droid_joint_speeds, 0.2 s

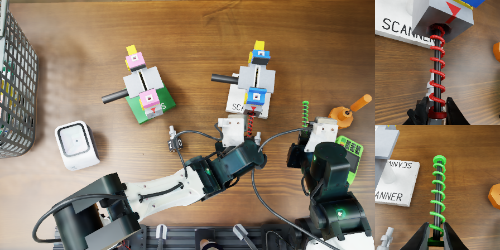R joints 8 32 21 -25 11 8, 245 -251 147, 82 -8 -57, -10 -100 1, 14. L joints -64 98 50 5 -20 -57, 246 -119 97, 61 -48 -63, -16 -85 50, 14. Camera 30 32 906, 30 1 -95, 0 -100 -1

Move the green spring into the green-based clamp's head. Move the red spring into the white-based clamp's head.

[0.00, 0.00, 0.00, 0.00, 0.00, 0.00, 1.00, 0.12, 0.12, 0.13, 0.01, 0.05, 0.08, 1.00]
